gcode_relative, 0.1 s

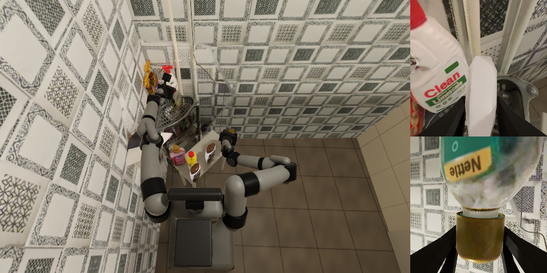R 480 -193 101, 85 -35 -40, 38 92 -1, 40. L 712 171 217, 75 -36 -55, -43 -90 1, 30. Camera -158 -35 1229, 47 0 -88, 0 -100 0

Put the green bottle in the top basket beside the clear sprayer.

T1 G91 G1 X0.0 Y0.0 Z0.0 A0.0 B0.0 C0.0 S0.0
T2 G91 G1 X0.3 Y0.3 Z-2.2 A0.0 B0.0 C0.0 S0.0
